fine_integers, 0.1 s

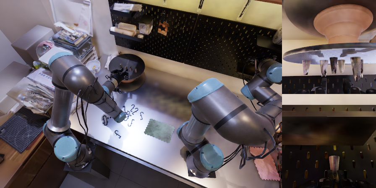R 534 -670 389, 83 -28 -49, 33 95 0, 10. L 591 143 179, 91 -31 -29, 32 95 1, 31. Camera -192 -24 1038, 56 3 -83, 6 -100 0
53357,-66990,38886,3474,20580,-2003,1028,59127,14275,17927,3133,18444,-2213,3094

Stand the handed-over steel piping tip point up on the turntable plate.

51784,-66466,40864,3441,20532,-2053,0,58215,14538,19526,3128,18441,-2226,3028
